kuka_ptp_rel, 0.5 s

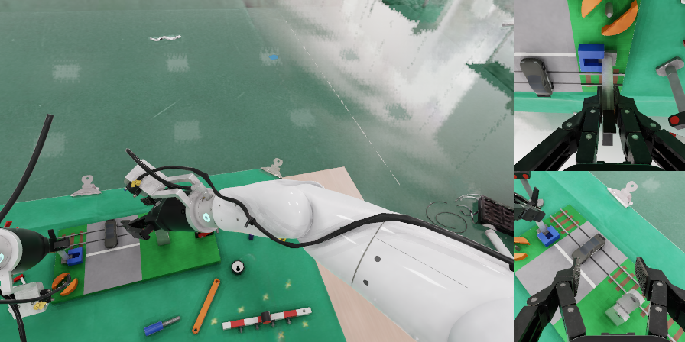R joints 83 -75 -72 49 -94 -30 55, 619 67 148, 49 58 -65, 77 -64 0, 59. L joints -87 66 79 -55 130 53 46, 608 245 77, 47 3 -88, -5 100 0, 12. Camera 231 -48 742, 59 -23 -77, -24 -97 9

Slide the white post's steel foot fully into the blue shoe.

R: GRIP(59.6)
L: PTP_REL {A1 -0.21, A2 1.57, A3 0.23, A4 -0.02, A5 1.01, A6 0.92, A7 -1.66}
L: GRIP(0.0)
